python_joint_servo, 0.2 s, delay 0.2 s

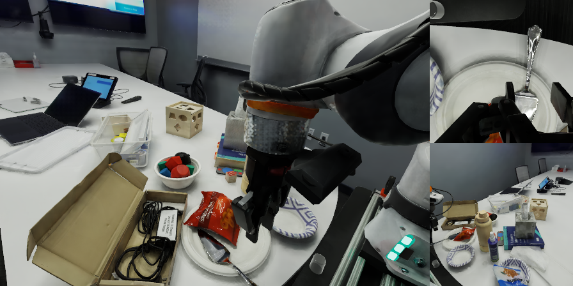R joints 19 -15 38 -163 22 147 40, 202 284 146, -7 0 -100, 4 100 0, 42. Camera 81 547 444, 62 -65 -44, -69 -72 8
arm.servo_j([0.331, -0.265, 0.664, -2.840, 0.377, 2.567, 0.691])
arm.gripper.move(0.042)

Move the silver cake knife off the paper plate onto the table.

arm.servo_j([0.263, -0.018, 0.743, -2.845, 0.171, 2.800, 0.902])
